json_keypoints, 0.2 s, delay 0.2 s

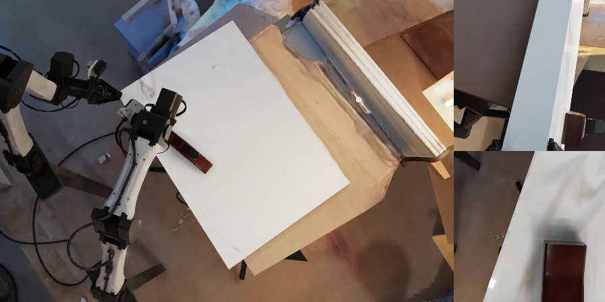R 353 82 141, -11 32 -94, 96 28 -2, 77. L 331 273 8, 72 -65 -24, 19 -15 97, 22. Camera 368 -275 1406, 10 14 -98, 82 -57 0
{"right": {"points": [366.5, 43.4, 254.2, 306.7, 68.3, 142.1, 400.2, 95.6, 140.6]}, "left": {"points": [244.6, 350.6, 36.6, 335.2, 269.7, 27.9, 327.3, 276.0, -12.7]}}

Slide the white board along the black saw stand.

{"right": {"points": [366.4, 43.5, 254.3, 306.2, 68.4, 142.1, 400.5, 95.8, 140.6]}, "left": {"points": [200.2, 401.4, 39.1, 291.7, 323.9, 22.9, 285.0, 328.6, -7.2]}}
